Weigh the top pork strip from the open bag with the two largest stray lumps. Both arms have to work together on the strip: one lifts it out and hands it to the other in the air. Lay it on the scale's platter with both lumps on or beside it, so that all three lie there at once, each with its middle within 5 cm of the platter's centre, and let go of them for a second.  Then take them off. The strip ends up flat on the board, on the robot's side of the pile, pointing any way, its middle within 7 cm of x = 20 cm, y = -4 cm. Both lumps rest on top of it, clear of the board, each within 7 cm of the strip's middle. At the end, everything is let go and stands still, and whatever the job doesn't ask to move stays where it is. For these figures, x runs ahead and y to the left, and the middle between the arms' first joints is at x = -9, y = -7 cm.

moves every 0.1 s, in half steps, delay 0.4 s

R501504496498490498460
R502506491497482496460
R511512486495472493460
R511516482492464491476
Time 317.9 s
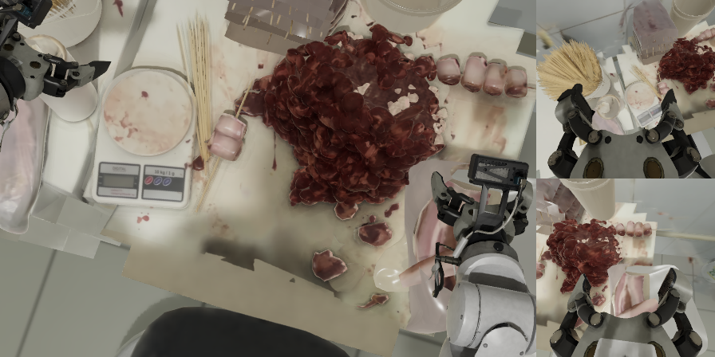C581 R579762296513558580599501483121e553757176 L440727338542561568584503445121e384736239

R518518476492462489488
R518518476492458489500
R520518476490456490500
R522518475490456490500
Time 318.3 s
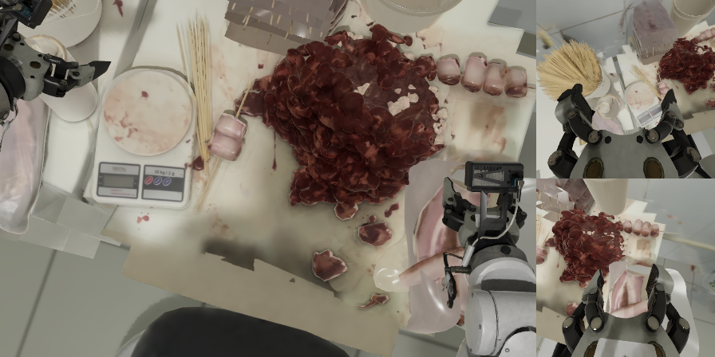C581 R578764294498560580600498504069e560755174 L440727338542561568584503445121e384736239

R522516477491456487500
R520518478491456487500
R516518479492456489500e590440501
R516518477490456490500e595432504
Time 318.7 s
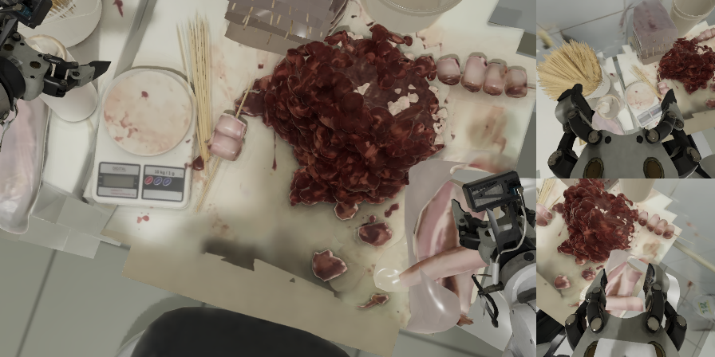C581 R579767289476565572592493538066e573750172 L440727338542561568584503445121e384736239

R521522471489454486500
R520518476491454487500
R518518478490456490500e631316525
R534526465486454482500e612290552
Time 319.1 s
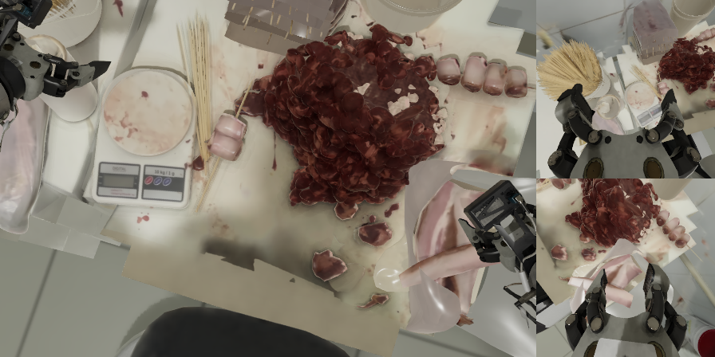C581 R581771284459571557574490566066e590739173 L440727338542561568584503445121e384736239

R539524462486450482500e578296576
R545522457486444482500e551302596
R559524446486438480500e532300614
R579526434483430477500e517310619
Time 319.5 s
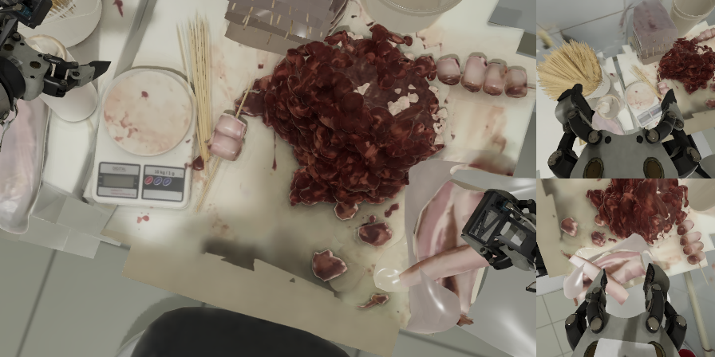C581 R579773282448574542553490584066e606721177 L440727338542561568584503445121e384736239

R597526424481426473500e505328619
R612522417480422469500e492344618
R621514419479428467500e484362605
R614504429480436469500e477386592
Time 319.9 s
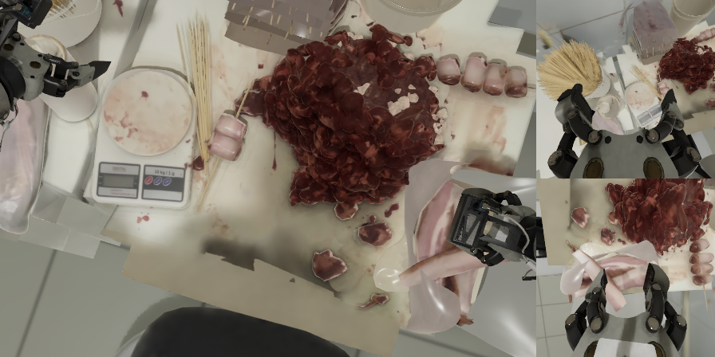C581 R573777281442576528532490594066e613704189 L440727338542561568584503445121e384736239

R590494452485454474500e475416572
R548492483493474483500e479450547
R512498498497490494500
hold
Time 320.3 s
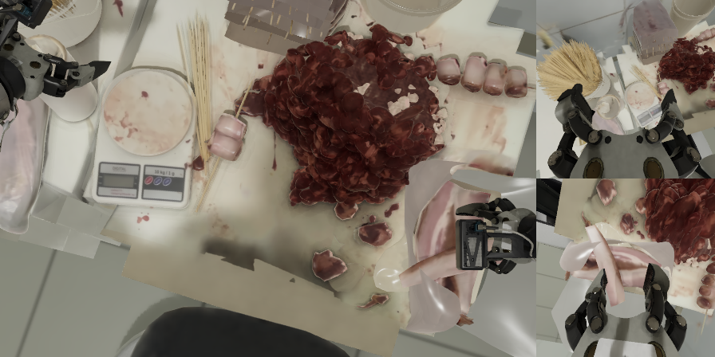C581 R579782273442582503496494600066e613690203 L440727338542561568584503445121e384736239

hold
hold
hold
R502506500
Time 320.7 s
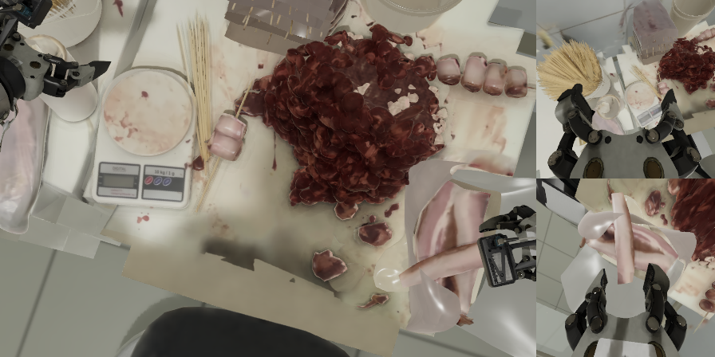C581 R587781269450586490480500598066e610680212 L440727338542561568584503445121e384736239

R502512500
R500512498
R500512498e491488516
R500512500e488484521
R504510499
